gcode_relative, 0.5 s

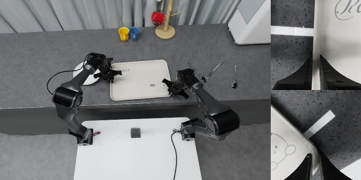R 196 -223 24, 7 8 -99, -67 -74 -11, 9. L 309 140 21, 1 -10 -99, 3 -99 10, 12. Camera -188 -5 840, 46 0 -89, -5 -100 -2

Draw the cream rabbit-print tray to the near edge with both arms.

T1 G91 G1 X-4.8 Y15.8 Z-0.8 A-0.1 B0.0 C-1.2 S0.0
T2 G91 G1 X3.6 Y12.4 Z-1.0 A0.0 B-0.1 C-1.3 S0.0
